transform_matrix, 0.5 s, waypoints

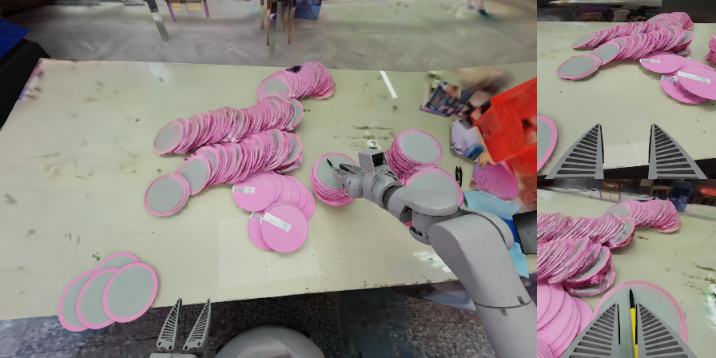R 828 -325 170, 71 9 -70, 17 -98 4, 22. L 501 151 126, 79 -13 -60, -15 -99 1, 66. Base. Camera 521 -37 777, 44 -8 -89, -14 -99 2
right matrix: 0.686 0.169 0.708 0.828 0.145 -0.985 0.094 -0.325 0.713 0.038 -0.700 0.170; gripper: 0.022
left matrix: 0.595 -0.152 0.790 0.501 -0.086 -0.988 -0.125 0.151 0.799 0.006 -0.601 0.126; gripper: 0.066
base: 0.000 0.000 0.000

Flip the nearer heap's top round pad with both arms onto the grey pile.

right matrix: 0.393 0.410 0.823 0.740 0.588 -0.800 0.118 -0.271 0.707 0.437 -0.555 0.170; gripper: 0.023
left matrix: 0.546 -0.292 0.785 0.565 -0.170 -0.956 -0.238 0.066 0.820 -0.003 -0.572 0.122; gripper: 0.000
